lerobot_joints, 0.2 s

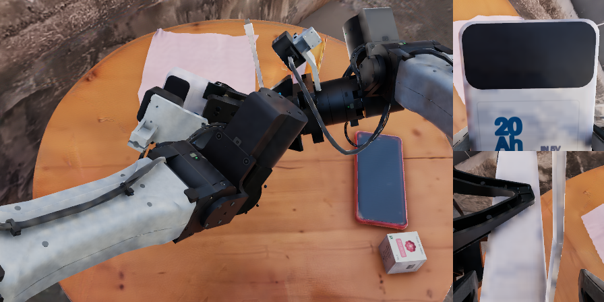R joints 8 127 100 -44 -69 -36, 444 -92 153, -1 94 -33, 84 -18 -52, 74. L joints -50 124 96 -13 -47 -100, 450 -38 161, 89 7 -44, 44 -34 83, 69. Camera 8 0 707, 57 -8 -82, -5 -100 7
{"right_j1.pos": 7.5, "right_j2.pos": 127.4, "right_j3.pos": 100.5, "right_j4.pos": -44.0, "right_j5.pos": -69.3, "right_j6.pos": -36.1, "right_grip.pos": 75, "left_j1.pos": -50.4, "left_j2.pos": 124.0, "left_j3.pos": 96.3, "left_j4.pos": -12.9, "left_j5.pos": -47.0, "left_j6.pos": -100.3, "left_grip.pos": 70}

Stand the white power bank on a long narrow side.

{"right_j1.pos": 7.8, "right_j2.pos": 124.8, "right_j3.pos": 98.8, "right_j4.pos": -42.5, "right_j5.pos": -68.9, "right_j6.pos": -34.7, "right_grip.pos": 74, "left_j1.pos": -50.4, "left_j2.pos": 124.0, "left_j3.pos": 96.3, "left_j4.pos": -12.9, "left_j5.pos": -47.0, "left_j6.pos": -100.3, "left_grip.pos": 28}
